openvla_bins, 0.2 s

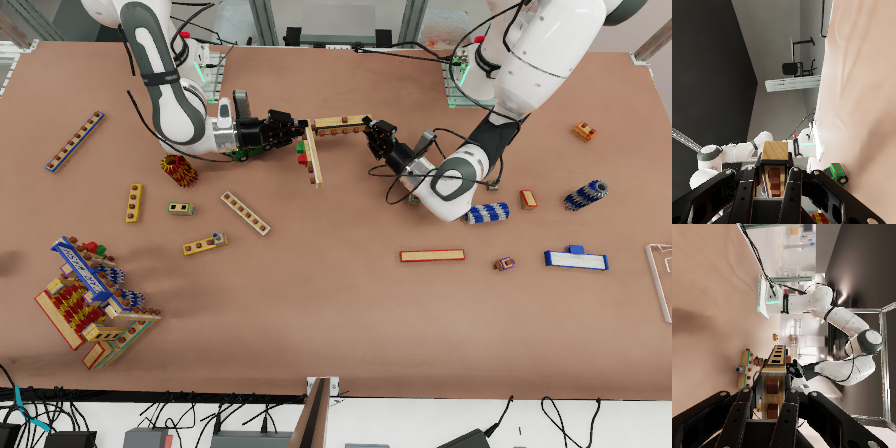R -87 -258 848, 97 -14 18, 12 -35 -93, 31. L 83 -276 877, -66 -73 19, -11 35 93, 32. Camera 935, 0 -32 -95

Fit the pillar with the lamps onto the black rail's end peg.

130 129 128 128 128 128 1 128 128 128 128 128 128 1
